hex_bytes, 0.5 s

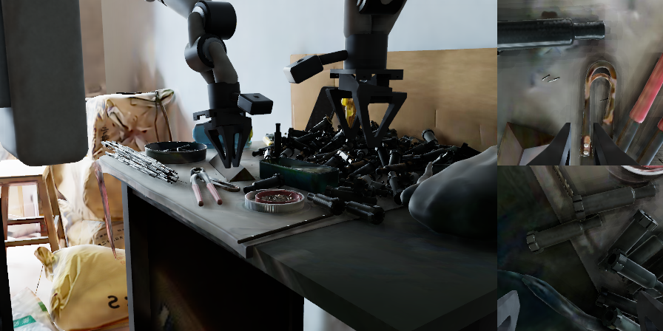R 158 95 671, 0 100 0, -18 0 98, 75. L -30 164 831, 10 98 -15, -81 0 -58, 14. Camera 210, 0 20 98, 100 0 0

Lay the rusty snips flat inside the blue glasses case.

8008008008008008002808057FC807800800800D76
